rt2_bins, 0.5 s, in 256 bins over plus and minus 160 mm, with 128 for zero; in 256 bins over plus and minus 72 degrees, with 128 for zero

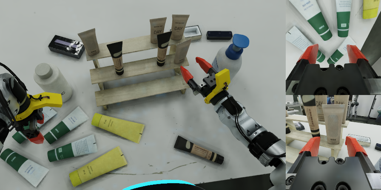R 391 -152 120, 90 43 -1, 43 -90 -1, 49. L 263 261 91, -25 -4 -97, -95 -19 25, 56. Camera 83 20 639, 41 -5 -91, -12 -99 0

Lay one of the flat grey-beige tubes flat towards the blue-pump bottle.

0 156 141 128 128 128 128 110 128 128 128 128 128 128 92
